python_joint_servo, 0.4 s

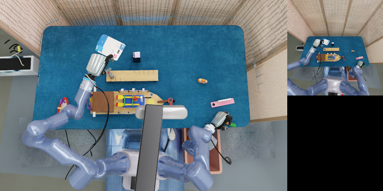R joints 44 -120 -40 -69 29 108 -62, 264 -510 19, -21 -68 -70, 95 -30 0, 48, tips -35 77 133, -33 145 133, -28 83 92, -42 84 79, -72 98 93. L joints -49 -59 -20 -104 58 55 8, 501 197 331, 19 -65 -74, 87 -23 43, 29, tips 17 81 124, 14 133 126, 15 85 84, 29 85 71, 58 99 87. Camera 167 9 1422, 17 1 -99, 6 -100 0
right.servo_j([0.766, -2.100, -0.691, -1.207, 0.501, 1.883, -1.079])
right.gripper.move(0.048)
right.move_thumb(-0.035, 0.077, 0.133)
right.move_index(-0.033, 0.145, 0.133)
right.move_middle(-0.028, 0.083, 0.092)
right.move_ring(-0.042, 0.084, 0.079)
right.move_little(-0.072, 0.098, 0.093)
left.servo_j([-0.849, -1.030, -0.345, -1.820, 1.004, 0.968, 0.132])
left.gripper.move(0.029)
left.move_thumb(0.017, 0.081, 0.124)
left.move_index(0.014, 0.133, 0.126)
left.move_middle(0.015, 0.085, 0.084)
left.move_ring(0.029, 0.085, 0.071)
left.move_little(0.058, 0.099, 0.087)

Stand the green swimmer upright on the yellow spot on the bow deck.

right.servo_j([0.700, -2.090, -0.680, -1.171, 0.420, 1.880, -1.100])
right.gripper.move(0.054)
right.move_thumb(-0.035, 0.078, 0.133)
right.move_index(-0.033, 0.144, 0.133)
right.move_little(-0.072, 0.097, 0.093)
left.gripper.move(0.034)
left.move_index(0.014, 0.132, 0.126)
